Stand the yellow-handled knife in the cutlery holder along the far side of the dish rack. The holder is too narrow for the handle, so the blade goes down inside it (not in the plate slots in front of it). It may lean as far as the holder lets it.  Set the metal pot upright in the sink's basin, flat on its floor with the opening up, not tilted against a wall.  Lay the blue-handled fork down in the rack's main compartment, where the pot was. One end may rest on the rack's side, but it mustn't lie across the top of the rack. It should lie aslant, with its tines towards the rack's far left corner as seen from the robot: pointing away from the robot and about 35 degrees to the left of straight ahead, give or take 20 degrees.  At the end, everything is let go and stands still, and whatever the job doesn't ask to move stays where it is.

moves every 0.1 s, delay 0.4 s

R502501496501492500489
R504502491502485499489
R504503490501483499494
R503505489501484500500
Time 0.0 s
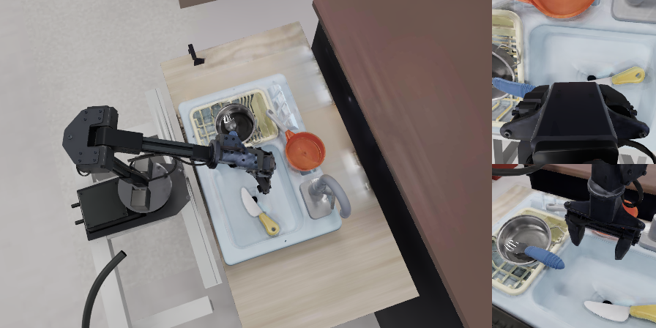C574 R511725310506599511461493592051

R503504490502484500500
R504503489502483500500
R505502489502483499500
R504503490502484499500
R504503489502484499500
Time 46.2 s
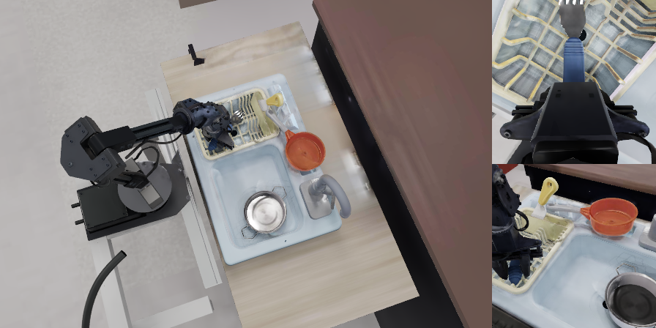C574 R487741334499600499420500560025

R494506500499499502510
R494505500499499502507
R495504500
R495504500
R495504500
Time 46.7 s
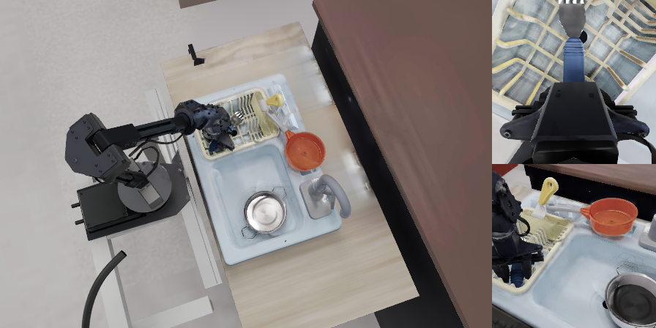C574 R487744334499600499419500559030

R497503500
R498502500
hold
hold
hold
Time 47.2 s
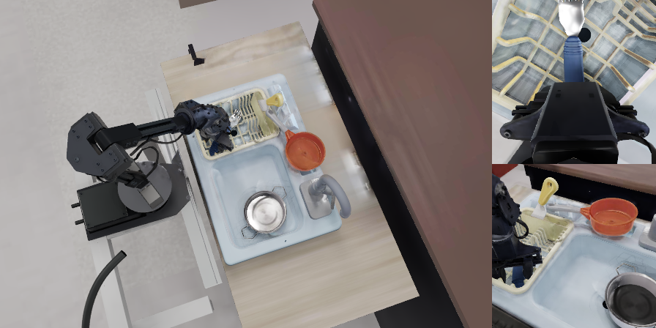C574 R486745334498600499419499558034

R505479500500500499500
R511458500500501498500
R503453505501501497500
R494457512502500496500
R483462514501499497500
R477464516501498497500
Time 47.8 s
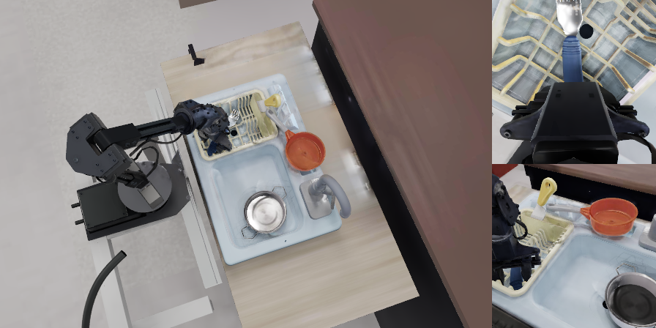C574 R485742334496600497419498559034

R486477509501498497500
R498490503502499497500
R503495500
R503496500
R503496500
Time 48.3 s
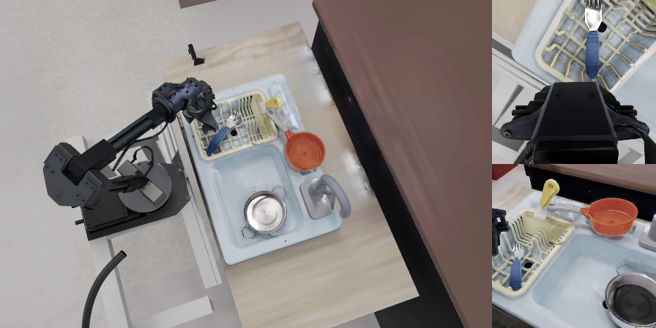C574 R478725339497600498419498559034

R503496500
R502497500
R501497500
hold
hold
hold
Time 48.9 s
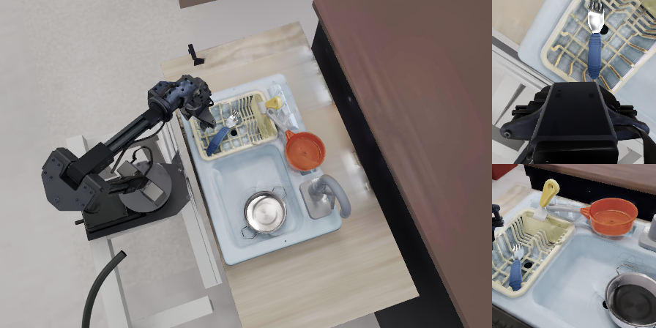C574 R478723340498600499419499558034

hold
hold
hold
hold
hold
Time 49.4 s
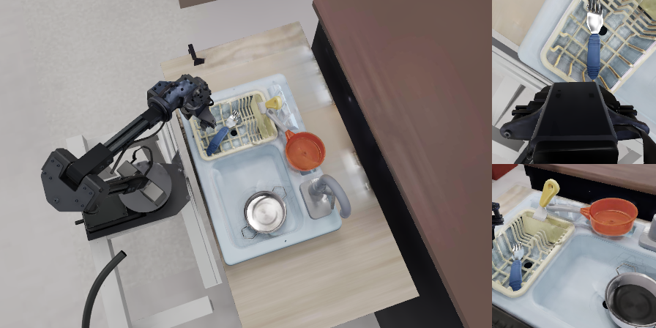C574 R478723340499600499419500558034

hold
hold
hold
hold
hold
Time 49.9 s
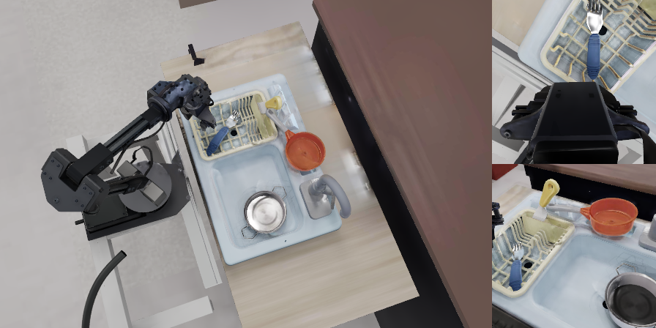C574 R478723340499600499419500558034

hold
hold
hold
hold
hold
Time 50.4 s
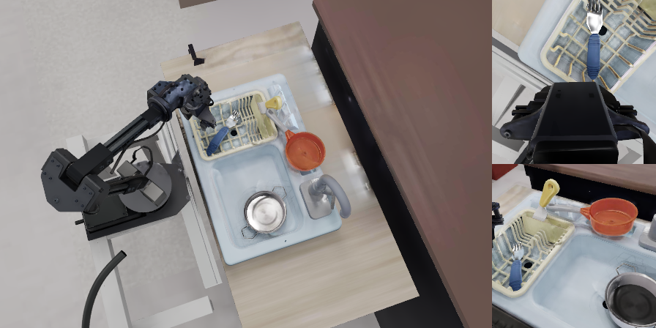C574 R478723340499600499419500558034

done
